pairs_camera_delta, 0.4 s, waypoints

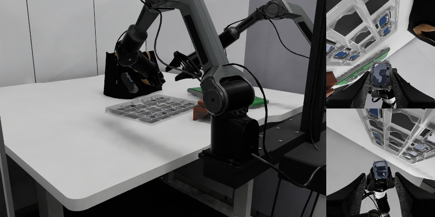R 37 -132 1129, -79 52 -33, 62 65 -45, 49. L -17 -111 1085, 43 25 87, -48 -75 45, 37. Camera 302, 0 -96 -27

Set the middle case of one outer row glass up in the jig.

R: position x=+0 y=+0 z=+0 grip=+1 | L: position x=+19 y=-10 z=+10 rotation rx=-2.7 ry=-2.9 rz=-9.3 grip=-6
